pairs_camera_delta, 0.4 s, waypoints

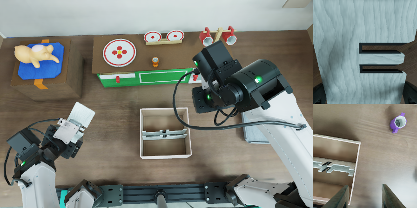R 142 -8 554, -4 10 99, 98 -18 5, 30. L -322 113 710, 6 -28 96, 85 52 10, 77. Camera 791, 0 -35 -94

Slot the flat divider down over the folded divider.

R: position x=+0 y=+2 z=+3 rotation rx=-0.5 ry=-0.5 rz=-0.3 grip=-1 | L: position x=+70 y=-46 z=-19 rotation rx=+17.3 ry=+2.8 rz=+26.7 grip=-6
